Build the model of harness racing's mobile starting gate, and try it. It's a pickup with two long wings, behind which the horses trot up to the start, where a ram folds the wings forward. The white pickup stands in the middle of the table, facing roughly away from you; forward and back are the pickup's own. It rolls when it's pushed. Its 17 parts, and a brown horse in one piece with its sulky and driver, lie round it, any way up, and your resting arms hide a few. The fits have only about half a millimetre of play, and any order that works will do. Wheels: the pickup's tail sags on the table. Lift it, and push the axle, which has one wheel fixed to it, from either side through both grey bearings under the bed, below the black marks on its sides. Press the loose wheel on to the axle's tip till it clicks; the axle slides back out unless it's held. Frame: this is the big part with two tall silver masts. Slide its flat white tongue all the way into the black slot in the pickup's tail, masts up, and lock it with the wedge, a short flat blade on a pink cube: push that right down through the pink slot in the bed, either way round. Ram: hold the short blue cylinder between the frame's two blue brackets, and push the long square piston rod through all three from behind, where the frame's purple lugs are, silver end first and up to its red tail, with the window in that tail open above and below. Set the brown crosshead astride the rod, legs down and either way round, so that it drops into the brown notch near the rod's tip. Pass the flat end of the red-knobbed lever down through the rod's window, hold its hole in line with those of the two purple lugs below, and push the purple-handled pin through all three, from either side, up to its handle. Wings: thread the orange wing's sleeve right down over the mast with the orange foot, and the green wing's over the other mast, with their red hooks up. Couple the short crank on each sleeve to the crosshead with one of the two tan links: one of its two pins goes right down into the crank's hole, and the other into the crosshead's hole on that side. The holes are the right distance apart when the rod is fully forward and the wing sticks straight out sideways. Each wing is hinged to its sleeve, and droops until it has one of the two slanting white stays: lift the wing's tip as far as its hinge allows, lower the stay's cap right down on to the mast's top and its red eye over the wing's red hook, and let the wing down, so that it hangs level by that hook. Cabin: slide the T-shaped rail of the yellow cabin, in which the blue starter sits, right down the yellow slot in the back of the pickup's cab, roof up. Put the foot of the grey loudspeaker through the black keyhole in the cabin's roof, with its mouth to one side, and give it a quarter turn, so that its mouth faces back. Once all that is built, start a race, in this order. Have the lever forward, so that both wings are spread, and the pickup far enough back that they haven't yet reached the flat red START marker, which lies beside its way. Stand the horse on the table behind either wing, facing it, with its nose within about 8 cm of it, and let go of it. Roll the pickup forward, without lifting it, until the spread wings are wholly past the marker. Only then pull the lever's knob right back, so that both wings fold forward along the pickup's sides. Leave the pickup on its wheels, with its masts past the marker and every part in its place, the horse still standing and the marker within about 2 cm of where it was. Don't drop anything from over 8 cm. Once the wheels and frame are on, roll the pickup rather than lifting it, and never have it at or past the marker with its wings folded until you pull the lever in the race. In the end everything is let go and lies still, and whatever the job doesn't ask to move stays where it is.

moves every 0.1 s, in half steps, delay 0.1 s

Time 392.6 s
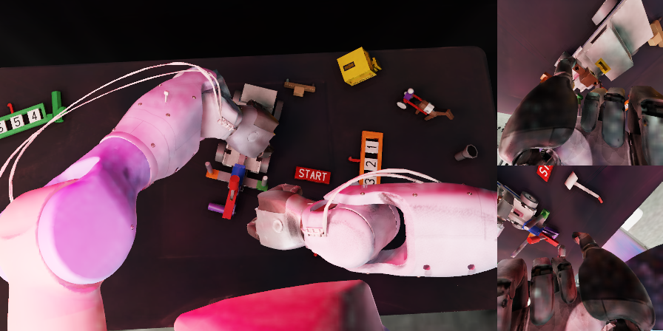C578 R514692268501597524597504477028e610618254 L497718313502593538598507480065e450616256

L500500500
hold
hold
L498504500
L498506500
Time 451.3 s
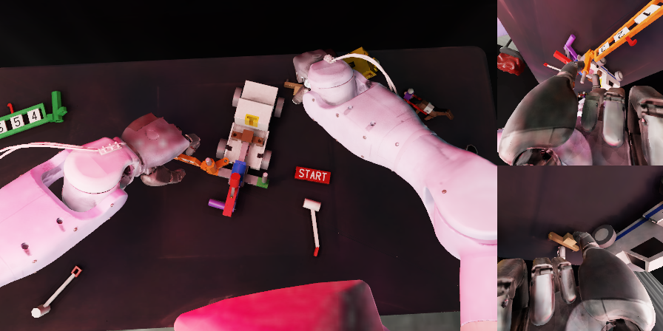C578 R531731344498600498485498401031e577645265 L470700294517599500531495595028e398618223

R500504500
R500504500
R498504498
R498504498
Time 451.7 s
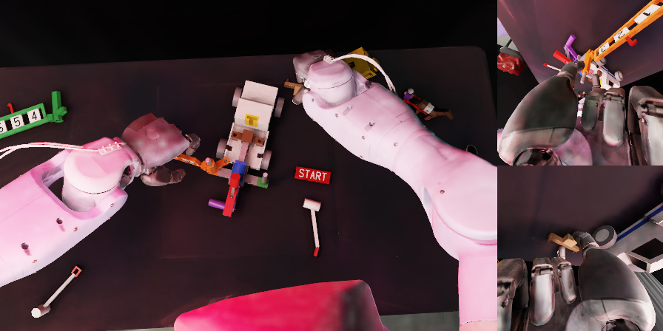C578 R531732344498600498485498401032e576646265 L470700294517599500531495595028e398618223

R500504500
R500500500
hold
hold
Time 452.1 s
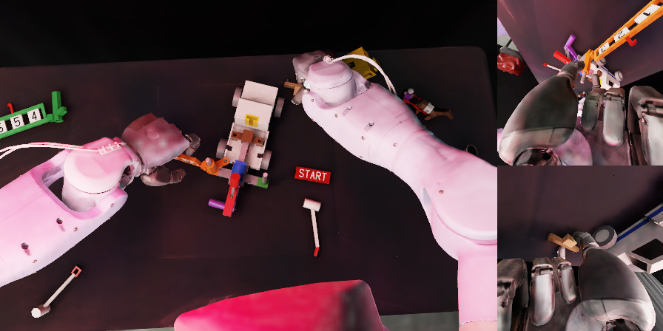C578 R531732344498600498485498401031e576646265 L470700294517599500531495595028e398618223

hold
R500500500500500500469
R500500500500500500469
R500500500500500500481
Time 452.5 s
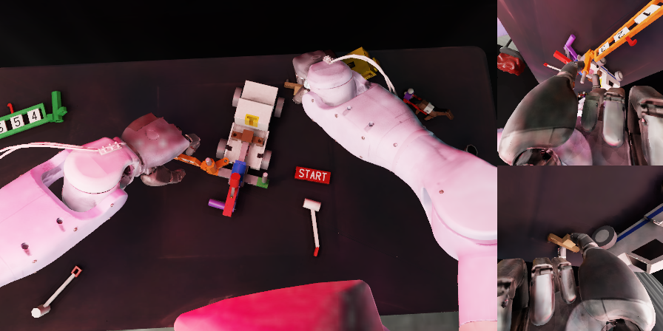C578 R531732344498600498485498401022e577645265 L470700294517599500531495595028e398618224

R500500500500500500481
R500500500500500500481
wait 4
R499470494495506507490 L532480504501500504500
R498442486492514513490 L564458506503500508500
R503458492494514511490 L554464505501502508500
R501488492495508507490 L530480504
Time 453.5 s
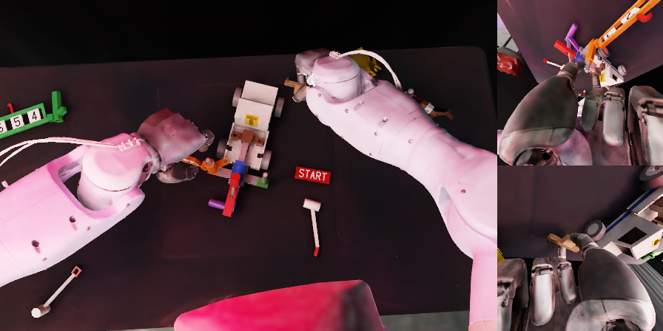C578 R530725342492600495480493402022e581643265 L477695294513599501531495595028e400616227

R499496492497508508490 L524484503502500502500
R499496492497508508490 L524484503501500504500
R501496492495508507490 L524486503
R499496494495508507490e506488503 L524484503501500504500
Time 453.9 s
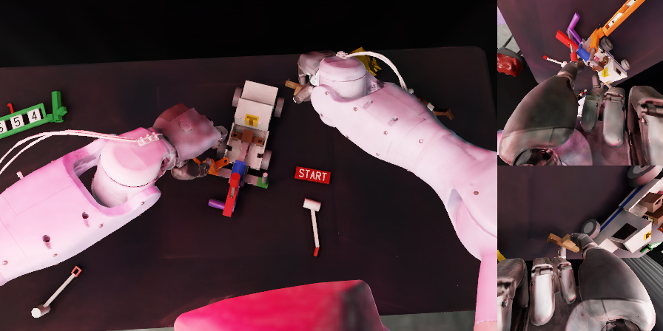C578 R530724340486599492474489404022e584643264 L483692295510599501532496595028e403614230

R499498496497506506490e503486504 L516488502
R497494490494512511490 L518490502
R499494480489520521490 L522490503500500502500
R500498486494514513490 L516492502
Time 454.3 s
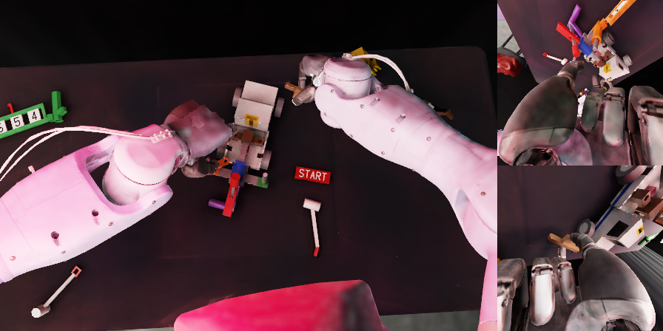C578 R530724337477597489468482407022e586641264 L487689295508600501532496595028e405613232

R500498486492514513490 L516494502501500504500
R497494477487522520490e523490495 L522496503
R499494476487526524490e527486494 L528498502501500504506
R499492478489524523490 L526502503501500504506
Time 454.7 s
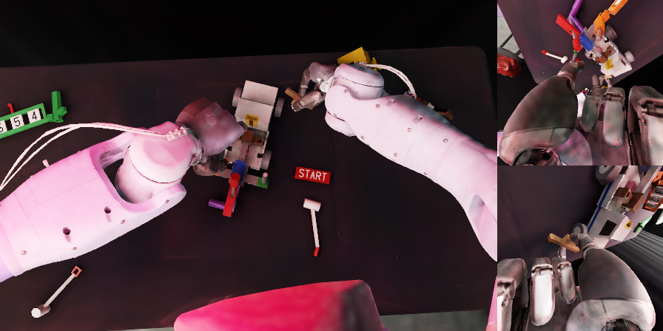C578 R529723333462592485458469414022e592641262 L491688296506600502532496595030e408613235

R499494476487524522490 L526506503
R499494476487524524490 L526508501499500504500
R499494476487524524490 L526510501
R499496476487524522490e523484493 L526510501501500504500
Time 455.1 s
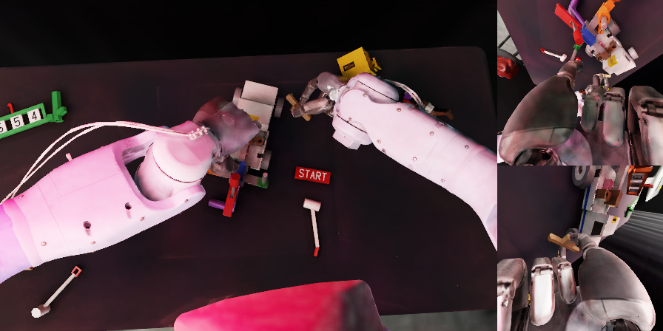C578 R528722327444582485451453427022e598642259 L496689297503600503532497595033e412613239

R499496476487524522490e521478495 L526510503
R499492478487524522490 L524510501499500504500
R499494476487524522490 L524512501
R499494476487524522490 L526512503501502504500
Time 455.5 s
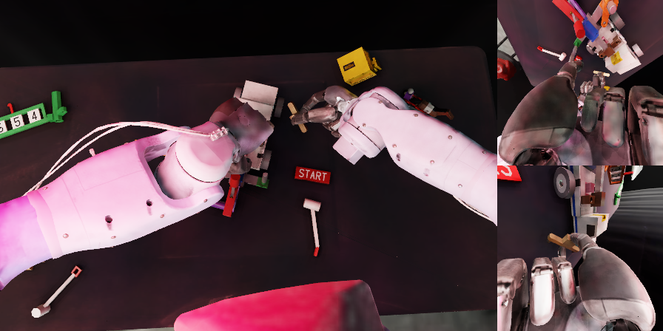C578 R527721321429569489448437442021e603640256 L501691297500600503532497595033e417614243

R499494476487526524490e522492487 L526510503
R497494475487526524490e520488489 L524510501501500504500
R499494478487524522490 L524510501
R499496476487524522490 L526510501500500502500
